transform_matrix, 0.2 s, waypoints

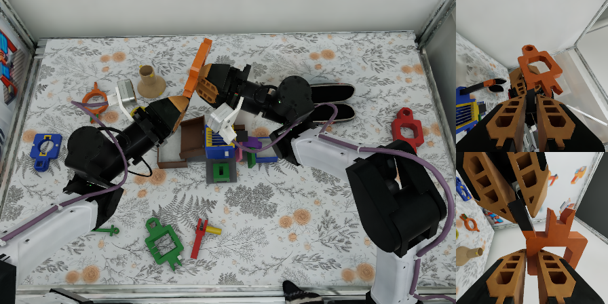R 423 55 276, 28 93 21, 3 -23 97, 12. L 367 83 273, 64 -76 11, -31 -12 94, 11. Camera 5 -2 845, 42 0 -91, -1 -100 -1
right matrix: -0.958 0.033 0.284 0.423 0.269 -0.233 0.935 0.055 0.097 0.972 0.214 0.276; gripper: 0.012
left matrix: 0.704 -0.311 0.639 0.367 0.637 -0.120 -0.761 0.083 0.313 0.943 0.114 0.273; gripper: 0.011

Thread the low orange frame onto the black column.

right matrix: -0.956 0.030 0.292 0.424 0.277 -0.233 0.932 0.056 0.096 0.972 0.214 0.276; gripper: 0.024
left matrix: 0.705 -0.310 0.638 0.366 0.636 -0.121 -0.762 0.082 0.313 0.943 0.112 0.272; gripper: 0.000
